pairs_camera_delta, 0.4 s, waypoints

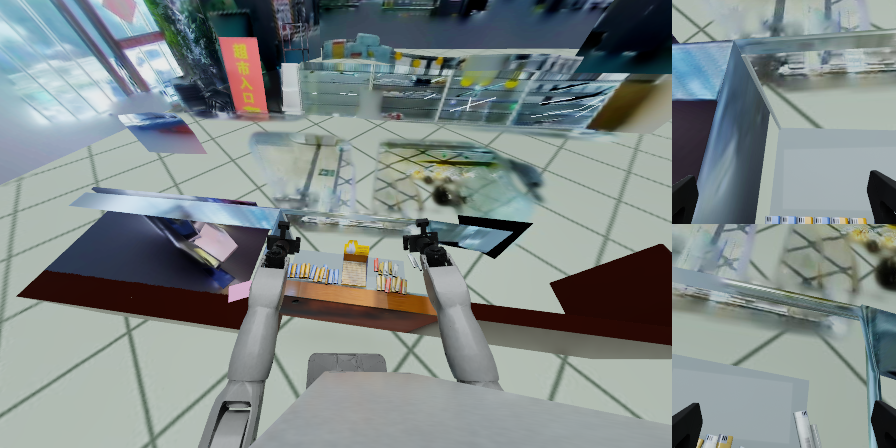R 353 54 833, 8 -30 95, 99 -11 -12, 89. L -224 65 847, -7 -28 96, 99 12 11, 89. Base. Camera 1003, -1 -58 -81

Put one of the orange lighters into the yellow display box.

R: grip=+1 | L: position x=+0 y=+0 z=+0 rotation rx=+0.1 ry=+0.0 rz=+0.0 | base forward=+19 left=+7 turn_left=+0.0
